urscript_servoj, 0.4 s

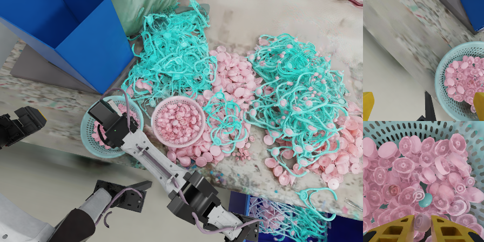R joints 62 135 124 -51 1 11, 269 274 104, 24 41 -88, 79 -61 -7, 13. L joints 58 76 98 -85 6 10, 160 450 310, 33 32 -89, 72 -69 1, 94. Camera 151 3 752, 27 6 -96, 22 -98 0
servoj([1.0822, 2.3608, 2.1571, -0.8838, 0.0256, 0.1909]) # right
rq_move(218) # right
servoj([1.0073, 1.3304, 1.7099, -1.4833, 0.1109, 0.1781]) # left
rq_move(0) # left

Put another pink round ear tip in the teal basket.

servoj([1.0972, 2.4012, 2.1697, -0.8787, 0.0144, 0.1663]) # right
rq_move(188) # right
